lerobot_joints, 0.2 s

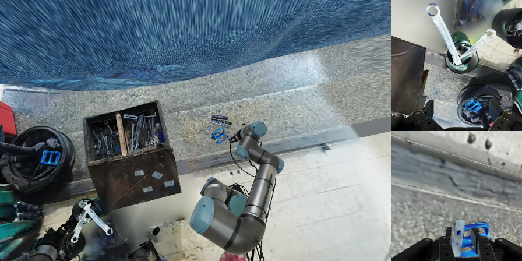R joints 27 -102 134 -117 -78 -56, 314 -512 107, 15 16 -98, 11 98 17, 35. L joints 72 -127 112 -102 -81 -16, 373 370 421, 48 1 -87, 0 100 1, 88. Camera 220 -188 1347, 21 -12 -97, -53 -85 -1
{"right_j1.pos": 27.4, "right_j2.pos": -102.5, "right_j3.pos": 134.0, "right_j4.pos": -117.3, "right_j5.pos": -78.3, "right_j6.pos": -56.2, "right_grip.pos": 40, "left_j1.pos": 71.5, "left_j2.pos": -126.5, "left_j3.pos": 111.5, "left_j4.pos": -102.3, "left_j5.pos": -80.6, "left_j6.pos": -15.9, "left_grip.pos": 100}

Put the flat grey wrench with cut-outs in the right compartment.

{"right_j1.pos": 28.6, "right_j2.pos": -98.6, "right_j3.pos": 137.2, "right_j4.pos": -124.8, "right_j5.pos": -78.2, "right_j6.pos": -54.9, "right_grip.pos": 40, "left_j1.pos": 71.5, "left_j2.pos": -126.5, "left_j3.pos": 111.5, "left_j4.pos": -102.3, "left_j5.pos": -80.6, "left_j6.pos": -15.9, "left_grip.pos": 100}
